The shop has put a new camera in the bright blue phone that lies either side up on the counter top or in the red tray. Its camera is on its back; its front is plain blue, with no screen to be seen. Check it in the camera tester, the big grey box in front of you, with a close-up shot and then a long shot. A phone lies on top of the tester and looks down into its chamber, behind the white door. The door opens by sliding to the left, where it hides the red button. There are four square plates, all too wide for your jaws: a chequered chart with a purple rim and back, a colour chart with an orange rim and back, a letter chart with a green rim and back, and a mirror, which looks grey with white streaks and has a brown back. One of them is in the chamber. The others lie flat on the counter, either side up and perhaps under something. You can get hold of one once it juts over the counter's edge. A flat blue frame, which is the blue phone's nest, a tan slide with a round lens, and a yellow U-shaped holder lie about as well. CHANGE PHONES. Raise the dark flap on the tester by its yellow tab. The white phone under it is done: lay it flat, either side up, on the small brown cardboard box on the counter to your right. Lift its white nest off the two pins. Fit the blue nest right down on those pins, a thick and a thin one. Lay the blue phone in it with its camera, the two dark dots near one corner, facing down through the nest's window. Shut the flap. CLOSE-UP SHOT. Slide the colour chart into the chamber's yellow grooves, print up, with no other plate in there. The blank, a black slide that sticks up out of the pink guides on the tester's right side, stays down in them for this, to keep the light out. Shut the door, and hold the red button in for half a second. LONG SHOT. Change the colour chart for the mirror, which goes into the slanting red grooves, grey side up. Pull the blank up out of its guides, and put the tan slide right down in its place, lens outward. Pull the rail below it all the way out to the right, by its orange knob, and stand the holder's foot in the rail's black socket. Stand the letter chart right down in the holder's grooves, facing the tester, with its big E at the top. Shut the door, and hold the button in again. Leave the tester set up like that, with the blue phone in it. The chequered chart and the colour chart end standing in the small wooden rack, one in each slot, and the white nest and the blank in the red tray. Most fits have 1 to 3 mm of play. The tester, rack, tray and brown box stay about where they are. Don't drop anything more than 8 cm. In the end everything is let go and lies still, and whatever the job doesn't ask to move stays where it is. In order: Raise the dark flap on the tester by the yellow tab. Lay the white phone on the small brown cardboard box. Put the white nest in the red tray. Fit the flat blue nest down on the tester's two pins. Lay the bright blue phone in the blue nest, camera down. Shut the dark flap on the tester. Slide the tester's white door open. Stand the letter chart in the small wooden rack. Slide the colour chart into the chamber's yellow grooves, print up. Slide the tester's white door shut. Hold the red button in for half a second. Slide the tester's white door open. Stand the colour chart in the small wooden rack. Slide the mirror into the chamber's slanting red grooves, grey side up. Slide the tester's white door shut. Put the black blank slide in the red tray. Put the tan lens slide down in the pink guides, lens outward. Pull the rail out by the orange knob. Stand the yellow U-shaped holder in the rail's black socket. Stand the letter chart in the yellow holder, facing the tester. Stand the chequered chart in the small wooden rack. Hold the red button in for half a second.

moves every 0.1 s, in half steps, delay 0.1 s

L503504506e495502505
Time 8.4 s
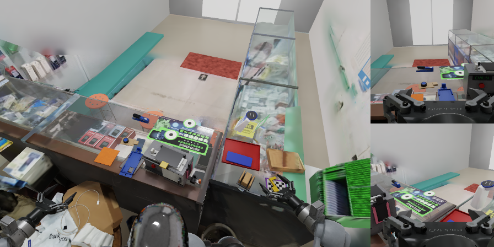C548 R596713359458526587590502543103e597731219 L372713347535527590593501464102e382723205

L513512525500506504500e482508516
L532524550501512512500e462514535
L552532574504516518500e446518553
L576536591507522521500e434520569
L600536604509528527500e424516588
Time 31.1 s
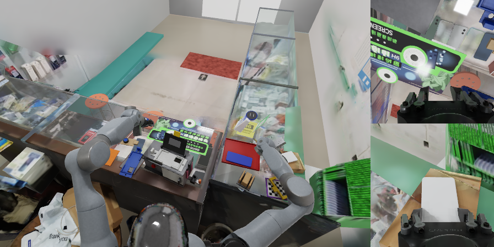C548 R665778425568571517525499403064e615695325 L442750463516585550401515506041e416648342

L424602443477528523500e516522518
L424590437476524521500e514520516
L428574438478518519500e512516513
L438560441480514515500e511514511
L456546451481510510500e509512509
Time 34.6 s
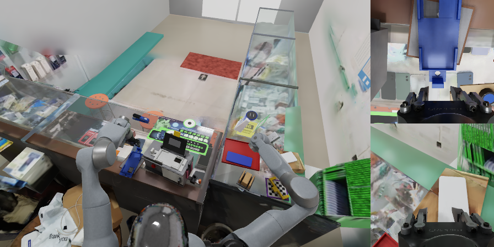C548 R641761439561571536545506411046e615687324 L420774444507597525404500526041e420654346

R304390611521440503500e485454510
R264368582520432500500e482446504
R165328560526402495500e475422497
R231356538522426497500e478436501
R233374475517426492500e479434491
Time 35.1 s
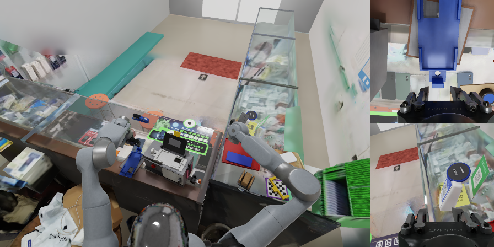C548 R571723461518557580591521465046e610672325 L420774444507597525404500526041e420654346

R177376417514404484500e473418479
R253396426513430488500e476436487
R304436395508442485500e479444478
R297462358505432479500e478438470
R297462340507432479500e476434467
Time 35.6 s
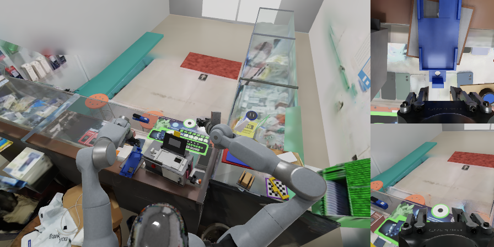C548 R509702437469551580595509530046e605658322 L420774444507597525404500526041e420654346

R396492394502462486500e487462475
R464506456499486492500e495484491
R495504491
hold
hold
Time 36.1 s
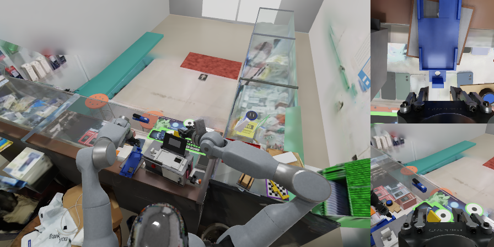C548 R496701424460553575589503545046e601650319 L420774444507597525404500526041e420654346

hold
R494506501500496498500e497498504
R472514505500488498500e486492514
R447528509497480494500e467486528
R429548511495472491500e451482544
R414564505493466489500e438480552
R413580497490462485500e429482557
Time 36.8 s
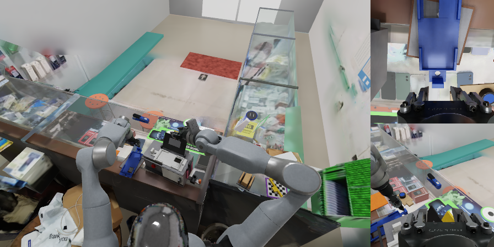C548 R481709423448557563577500564046e593647326 L420774444507597525404500526041e420654346

R413590485490458483500e423486558
R422594475488460483500e420490554
R434594470486462484500e424496550
R450582468486468484500e433500543
R469564476488476487500e448502533
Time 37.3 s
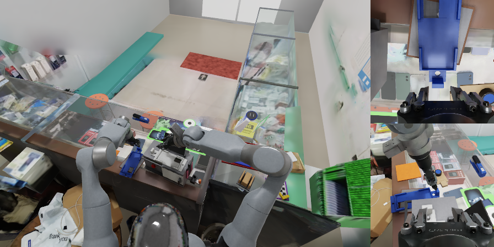C548 R462731415439571535549499587046e576645337 L420774444507597525404500526041e420654346

R482538486495486493500e468502518
R494516501e487502508
R498504502
hold
hold
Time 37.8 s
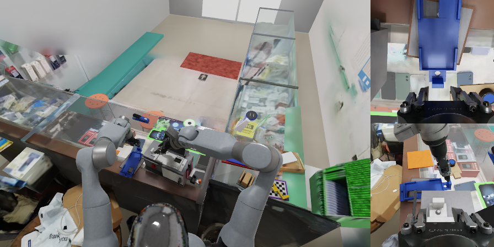C548 R459736413440574529543499590046e570645341 L420774444507597525404500526041e420654346

hold
R491514507
R481526510
R479532509
R481526506
R481522508
R481520508
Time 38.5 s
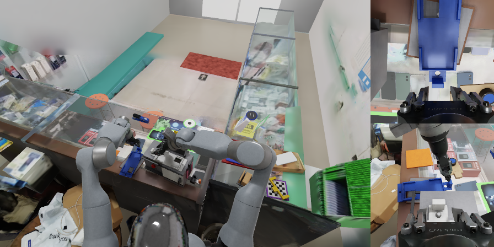C548 R455743415440574530543499590046e566648345 L420774444507597525404500526041e420654346

R483518508
R483518508
R489510505500500500460
R494502501498500500460
R498498502500500502466
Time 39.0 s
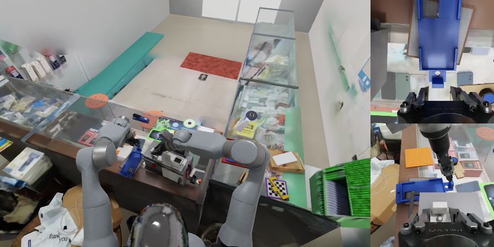C548 R453746416440574529543500590026e563650347 L420774444507597525404500526041e420654346

R498498500500500500475
R498498500500500500475
R498498500500500500475
R498486500
R498472500
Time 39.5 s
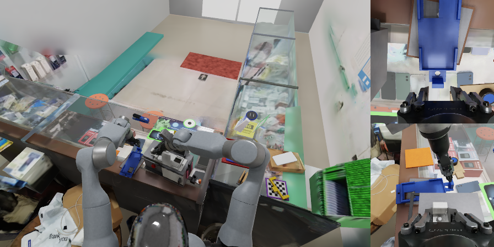C548 R452746416440575529543500590026e563649347 L420774444507597525404500526041e420654346

R498458500
R498452502
R500468504
R500486504
hold
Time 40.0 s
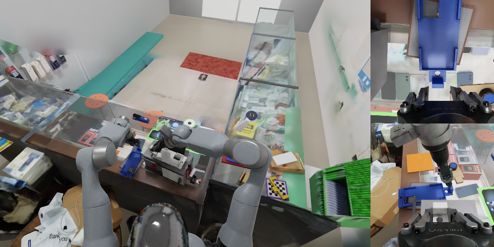C548 R452739416440574529543500590026e564646344 L420774444507597525404500526041e420654346

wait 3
R502478502e503492492
R502440502e503478479
R499424504e503474475
R497450506e502484486
R498486502
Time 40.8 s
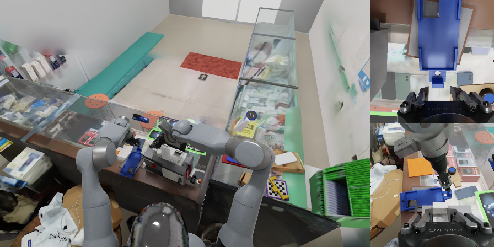C548 R452728416440574529543500590026e564644342 L420774444507597525404500526041e420654346

hold
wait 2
R502496500e504502500
R506486499500494504490e516506500
R512468499501488506490e532512498
R524454501503486508490e548518496
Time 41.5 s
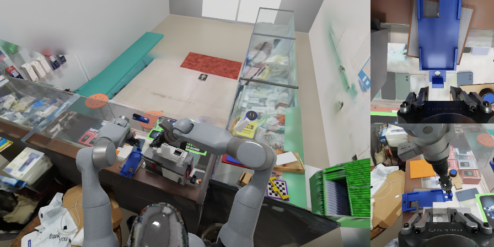C548 R454726415437573526539500592026e568645341 L420774444507597525404500526041e420654346

R534442500505484509490e560524493
R552438500503482510490e569530489
R573438501503482508490e575536485
R593440505505484505490e580540480
R611446502504486503490e581544474
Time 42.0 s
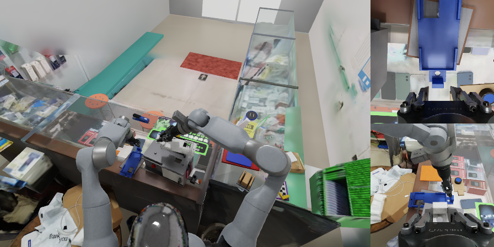C548 R469711414430569517523498597026e584652338 L420774444507597525404500526041e420654346

R625456503502490502490e581548470
R637466501502494498490e576548466
R643476498500496496490e570550463
R642482494498500496490e564548462
R634490493498504496490e556544463
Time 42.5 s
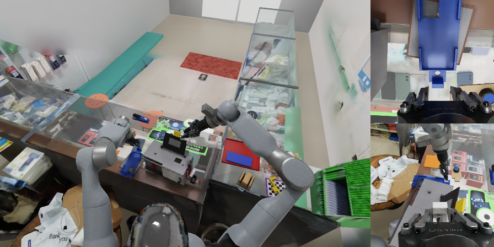C548 R504704413432572513516497599026e602663330 L420774444507597525404500526041e420654346

R622496489496504497490e548540464
R601500487496504497490e537532471
R575502491496504497490e526524479
R544500495e515514488
R516500498e505506495
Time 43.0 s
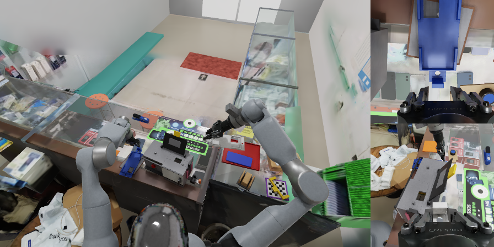C548 R527704410435575512518500598026e611670323 L420774444507597525404500526041e420654346

hold
hold
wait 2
R501522506e502508502
R505582522500500498490e505526509
R508658531499500494490e508550515
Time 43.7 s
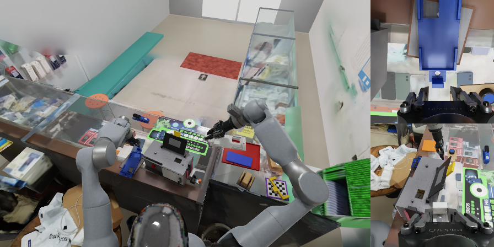C548 R528709413435574514519498598026e612674323 L420774444507597525404500526041e420654346

R507720523497500494490e510568517
R502750504e514580512
R498752480e513582506
R493724461494498503490e510576503
R490674453495500505490e510560497
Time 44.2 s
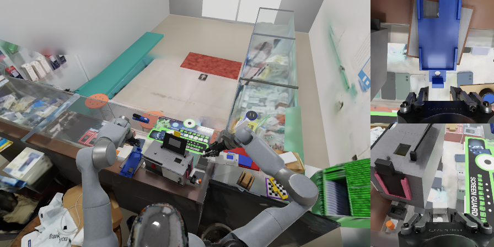C548 R528766414436575514518498598026e614689326 L420774444507597525404500526041e420654346

R493608463e505536495
R496544480e502514498
R495508495
hold
hold
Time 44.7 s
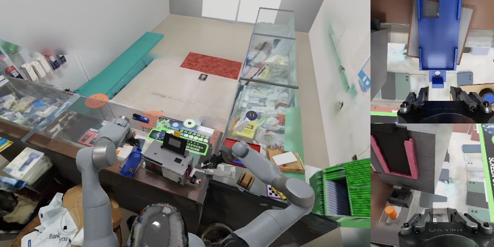C548 R528779410435575513519500598026e615696325 L420774444507597525404500526041e420654346

hold
R498512500500500502490
R500520500
R502524500
R502518502
R500516502
R502514502
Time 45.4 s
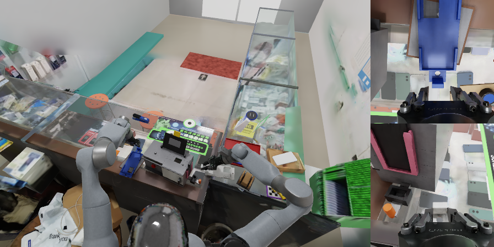C548 R527783410434574513519500598026e615697326 L420774444507597525404500526041e420654346

R502512500
R502512500
R500512502e495490509
R500512502e493488509
R502506502
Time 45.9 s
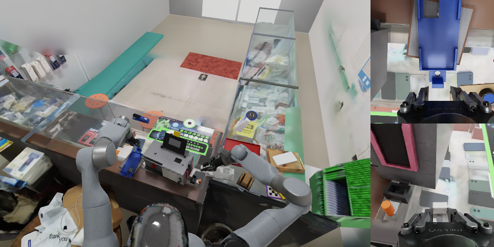C548 R527786409434574513519500598026e615697327 L420774444507597525404500526041e420654346

R502500504
hold
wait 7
R500500500500500502520
R500500500500500502520
R502502498498500500517
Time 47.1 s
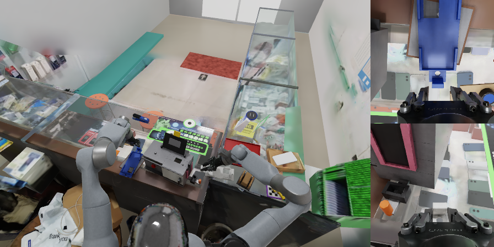C548 R527786410434574513519500598040e614696327 L420774444507597525404500526041e420654346

R502504498498500500505
hold
hold
hold
R512484497
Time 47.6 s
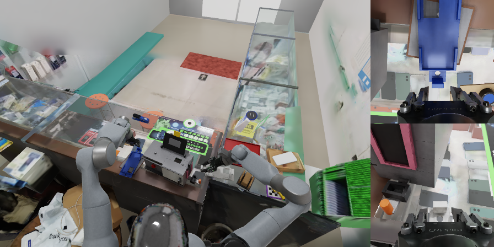C548 R528786410434574513519501598044e615696327 L420774444507597525404500526041e420654346

R528468495
R538456495505494495500
R537452493509488489500
R515468494512482484500
R500486498516476480500
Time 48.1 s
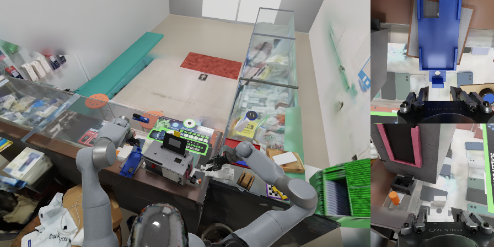C548 R535778409439578512512494599044e616693324 L420774444507597525404500526041e420654346

R489496491515472478496
R489494493515472478500
R489496493513472478495
R489496493513472478500
R489494495515472478500
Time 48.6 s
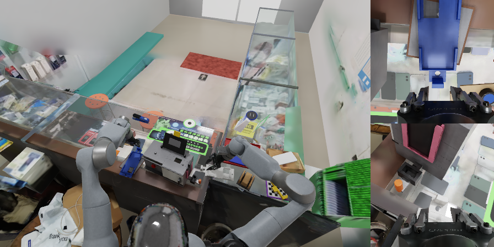C548 R534778408453588509485482597039e613687328 L420774444507597525404500526041e420654346

R491496493515472478500
R489496493515472478495
R491496493515472478500
R489496491515472478495
R491498491513472478500
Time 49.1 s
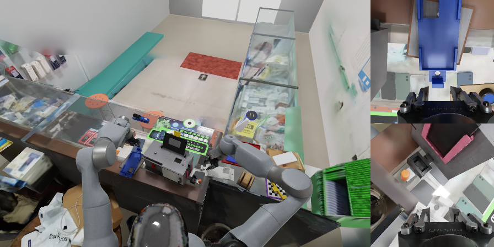C548 R533778408469594513458474587034e609682331 L420774444507597525404500526041e420654346

R489498491513472478500
R491496493515472478500
R491496493515472478495
R491496493515472478495
R489498493513472478495
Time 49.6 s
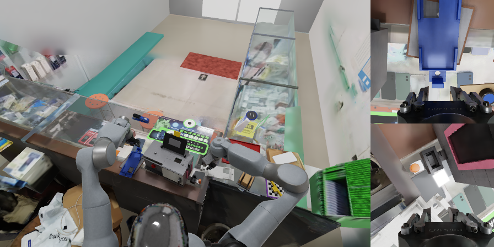C548 R532777407485597521434474570030e605677334 L420774444507597525404500526041e420654346

R489498491513472478500
R491498491515472478500
R493498491515474478500
R493498491515474478500
R491496493515472476500
